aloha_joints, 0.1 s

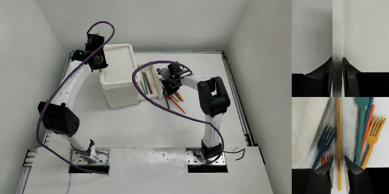R joints 21 116 76 -26 -8 -18, 399 -139 17, 31 26 -92, 65 -76 1, 16. L joints -14 94 96 -50 -20 -20, 415 254 262, 69 18 -70, 25 -97 0, 15. Camera -175 12 950, 50 0 -87, 1 -100 0
[-0.244, 1.635, 1.676, -0.878, -0.356, -0.352, 0.17, 0.369, 2.030, 1.329, -0.452, -0.138, -0.314, 0.17]

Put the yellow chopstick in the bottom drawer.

[-0.242, 1.656, 1.688, -0.894, -0.350, -0.360, 0.00, 0.369, 2.030, 1.329, -0.452, -0.138, -0.314, 0.00]
